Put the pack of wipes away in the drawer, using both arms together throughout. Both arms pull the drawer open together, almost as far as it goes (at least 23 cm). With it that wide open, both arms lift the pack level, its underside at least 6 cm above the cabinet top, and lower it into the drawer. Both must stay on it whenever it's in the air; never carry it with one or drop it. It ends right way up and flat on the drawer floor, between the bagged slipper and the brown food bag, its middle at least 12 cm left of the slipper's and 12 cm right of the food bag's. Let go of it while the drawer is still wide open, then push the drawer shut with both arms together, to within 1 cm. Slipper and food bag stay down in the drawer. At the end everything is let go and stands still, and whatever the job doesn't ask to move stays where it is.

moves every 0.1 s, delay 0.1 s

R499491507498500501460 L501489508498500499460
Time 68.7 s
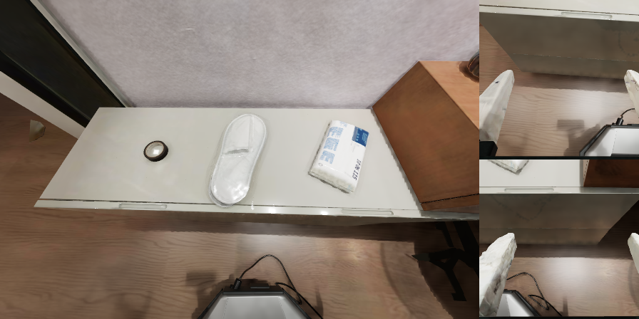C563 R593544220501555583600502497102 L427543216500558582600497502101

R499483513495501503460 L501477517496500499460
R498473527491501505460 L501464533493500498460
R497469535488500506460 L502459542490500497460
R495472548484500506460 L504463556487501497460
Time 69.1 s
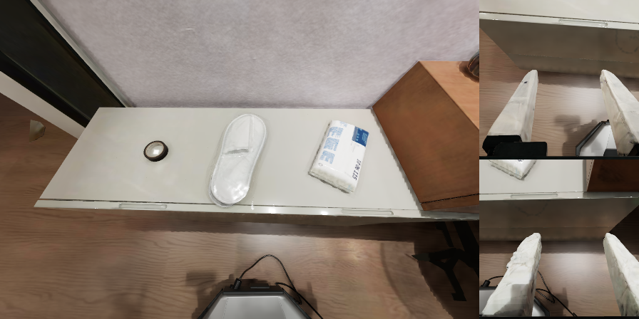C563 R593537226499562579600506497049 L427535224502564577600495502050

R492478555482499506460 L505469564485501497460
R489493561479501505476 L507487571481501498474
R486505563478501505493 L509499573479501498491
R473524559475495506500 L519522570477504497500
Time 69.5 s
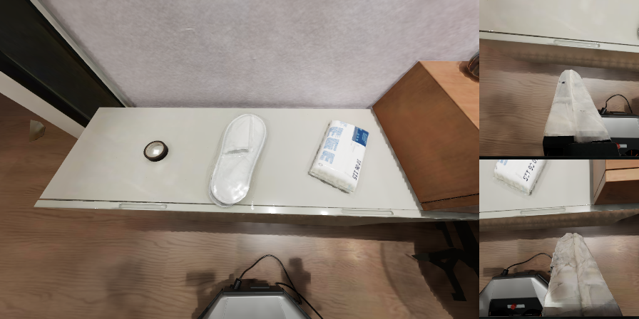C563 R590529247494578562599513494000 L429525247505578562600492502000

R477537556474499501500 L517536566476502499500
R473553544472498499500 L520556553473503501500
R469562534472497499500 L521566543473503502500
R469570517472497497500 L523575525472504503500
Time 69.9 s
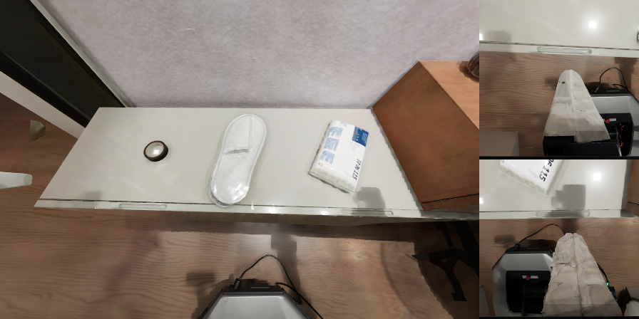C563 R580543266489594532599514493000 L436539269508594533600491501000

R470573506472497495500 L522579512472504503500
R474568492474496495500 L519575497474504504500
R479562485477495494500 L516569489476504504500
R486548480481496494500 L511554483480504504500
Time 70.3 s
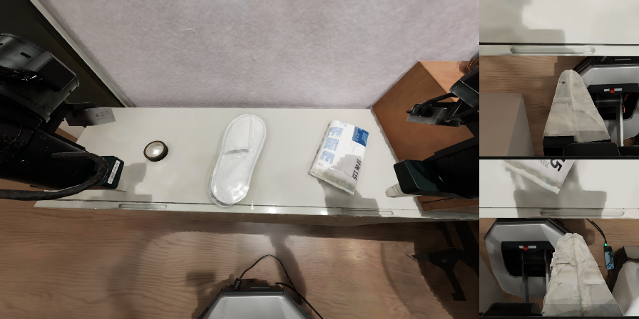C563 R569569267494600496600506494000 L444567271504600497600496498000

R490537480485497495500 L507542483484503504500
R496520488491499497500 L503523489491501502500
R500508496497500499500 L502509497497500501500
L500501502
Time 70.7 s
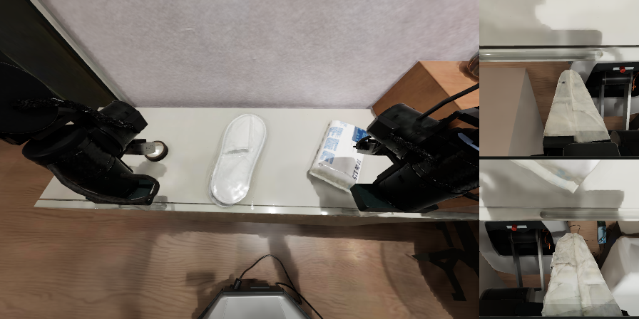C563 R565581261499598478600500497000 L447581265500598478600499496000

R502499501 L500499502
L499500502
hold
hold
hold
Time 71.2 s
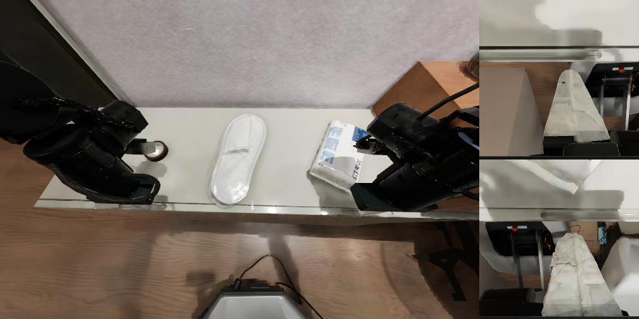C563 R565581261499598478600500497000 L447581265500598479600499496000

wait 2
R500502500 L500502500
R500507500 L500506500
R500514499 L500514499
R501520498 L500520498
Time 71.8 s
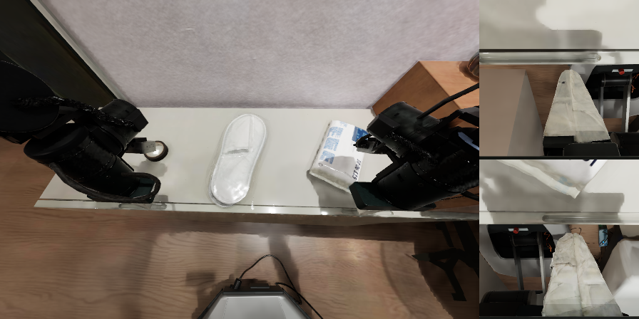C563 R565581262498598480600501497000 L447581266500598480600499496000

R502522496 L500521495
R502520496 L499519496
R501514494 L498513494
R501511489497499499500 L498510490498500500500
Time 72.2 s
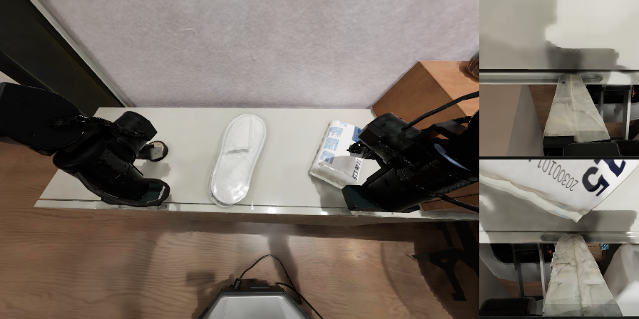C563 R565587262498598481600501496000 L448587266500598481600499496000

R501510477495499499500 L498510477495500500500
R500509464492499499500 L497509465493500501500
R500507453490499499500 L496508453491500501500
R501506448489498498500 L497506447489501501500
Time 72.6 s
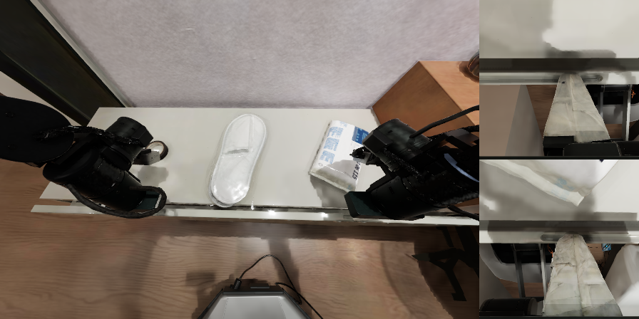C563 R565587257497598481600502495000 L447587261501598481600498497000

R501505455490498499500 L497505455490501501500
R501504459491498499500 L497505458491500501500
R500504462494500499500 L497504462494500501500
R500504467496500499500 L497503468496500501500
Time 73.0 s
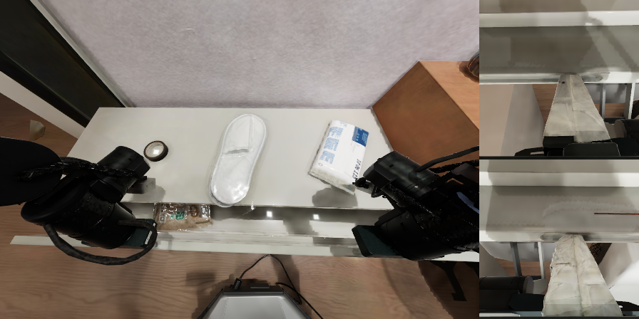C563 R564587241498595470600501497000 L447587245501595470600498496000

R500503464494499499500 L497503464494500501500
R500503460493499499500 L497503460493500501500
R500502463494499500500 L497502463494501501500
R501502462494498500500 L497502462494501501500
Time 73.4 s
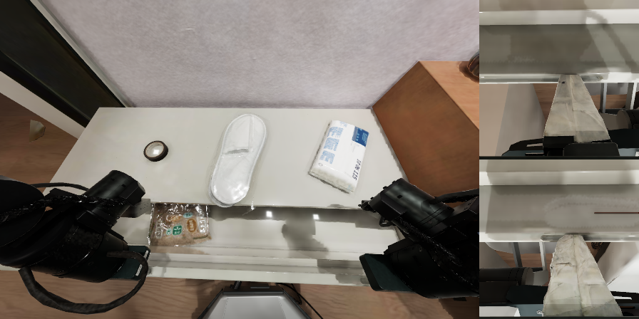C563 R564587229498593465600501496000 L446587233501594465600498496000

R500502461494499499500 L498501461494500501500
R500502466495499499500 L498501466495500501500
R501501466495498500500 L498501467495501501500
R500502469495499500500 L498502469496500501500
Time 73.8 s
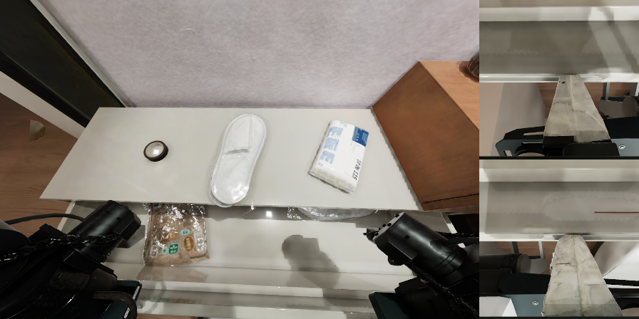C563 R563587215498591458600501496000 L445587219500591458600499497000

R500502473496499500500 L498502473497500500500
R501502478497499499500 L499502478497500500500
R501502483498499499500 L499502483
R500503486498499500500 L499502487498501500500
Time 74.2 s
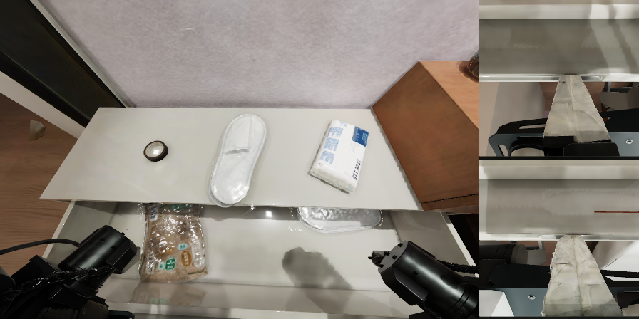C563 R563587206498589454600501497000 L445587210500589454600499497000

R500503488 L499502489
R500503490 L500502491
R501502491499499499500 L500502492
R500502493 L500501494500500501500
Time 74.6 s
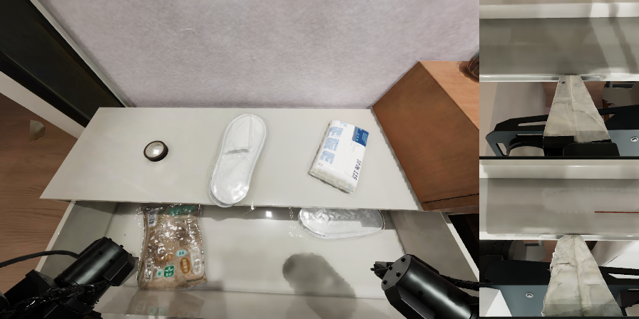C563 R563587202497588453600501497000 L445587206499588452600498496000

R500502493 L500501494
R500503493499500499500 L500502493499500500500
R501503494 L500502495
R501503497 L500502498
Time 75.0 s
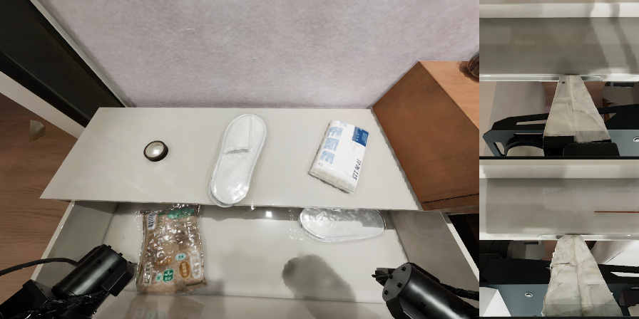C563 R563587199498587452600501497000 L444587203499587451600499496000

R501502500 L500502500
L500503500
R500500500 L500500500
R500500500
hold
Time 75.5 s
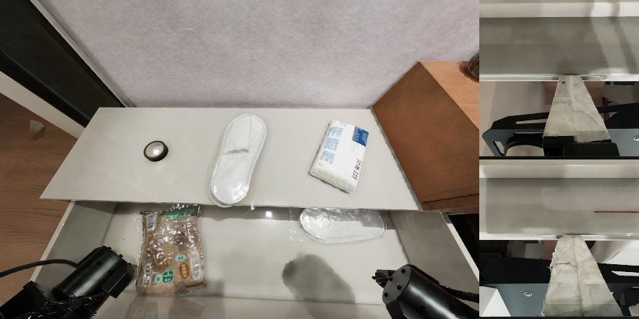C563 R563587199498587451600501497000 L444587203499587451600499496000

hold
hold
hold
hold
hold
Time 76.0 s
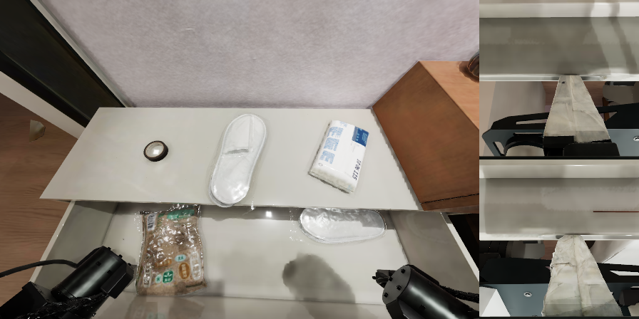C563 R563587199498587451600500497000 L444587203499587451600499496000

hold
R500494502 L500494502
R500487504 L500488504
R499477512501497503540 L503476509501502499522
R499469520502494504540 L507469516503503497522
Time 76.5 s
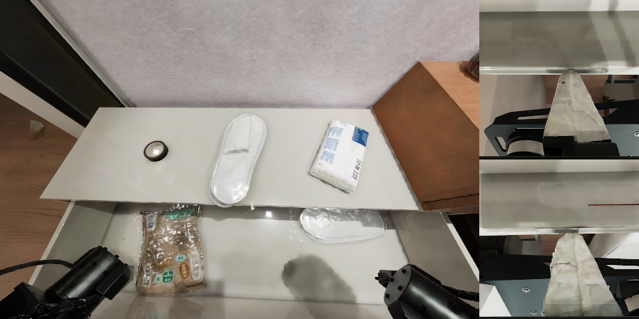C563 R564585199501587450600498498000 L444585203499587450600499496000

R499475531505484506540 L516474522508508493516
R499483539506474509540 L523482525511511490500
R499489543506471509540 L528487526513514488500
R500491544506470508540 L528488527513515488500
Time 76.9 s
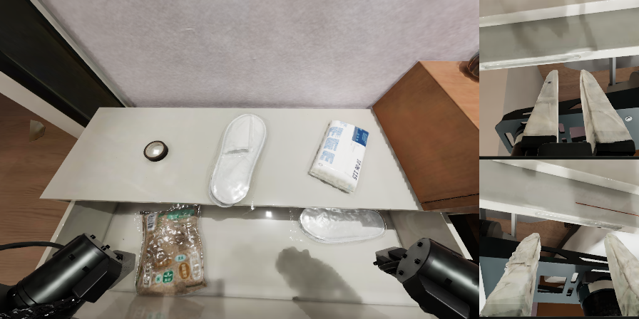C563 R565576211506590456596506527067 L450576212502592460598492484021

R501493544506470508527 L529489527514515488500
R502493543505470508513 L529490527514514488500
R503493544506470508500 L529490526514515487500
R503493544506470508500 L528489526514515487500
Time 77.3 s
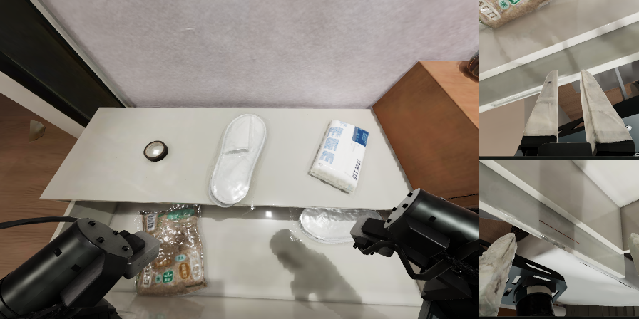C563 R566573228514594468572513568101 L461573222511597477591481462021

R503493543506470508500 L528489526513514488500
R503493543506470507500 L528490526513514488500
R504492543506470507500 L528490527514514488500
R504492544506470508500 L528491526513514488500
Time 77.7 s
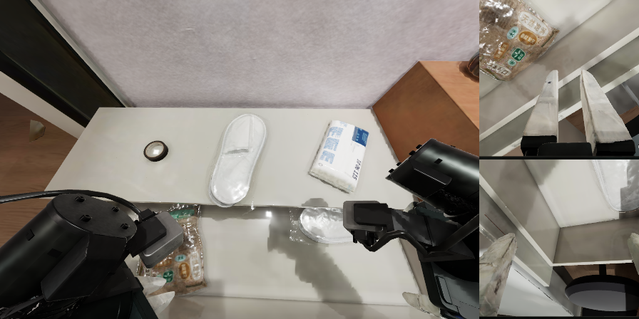C563 R567571245515597482532512594101 L471570233524597493577477441021

R505492544507470508500 L528491525513514488500
R505493544507470508500 L528491525513514488500
R504492544506470509500 L528492524512514488500
R504492544506471509500 L528492525512514488500
